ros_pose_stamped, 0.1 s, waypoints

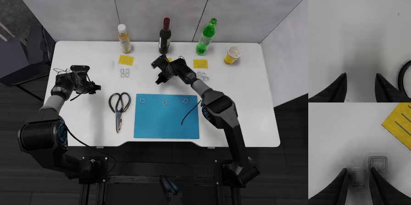R 474 -1 17, 24 24 -94, 71 -71 0, 25. L 358 354 93, 23 -1 -97, -1 -100 1, 33. Camera 40 47 912, 30 -1 -95, 2 -100 1
right_pose: {position: {x: 0.4742, y: -0.0013, z: 0.0168}, orientation: {x: -0.910, y: -0.377, z: -0.158, w: 0.068}}
right_gripper: {position: 0.0254}
left_pose: {position: {x: 0.3577, y: 0.3535, z: 0.0927}, orientation: {x: 0.993, y: -0.003, z: 0.117, w: 0.006}}
left_gripper: {position: 0.0334}

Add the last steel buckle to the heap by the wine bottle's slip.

right_pose: {position: {x: 0.4714, y: -0.0099, z: 0.0436}, orientation: {x: -0.908, y: -0.378, z: -0.164, w: 0.074}}
right_gripper: {position: 0.0244}
left_pose: {position: {x: 0.3581, y: 0.3529, z: 0.0923}, orientation: {x: 0.993, y: -0.003, z: 0.118, w: 0.006}}
left_gripper: {position: 0.0346}
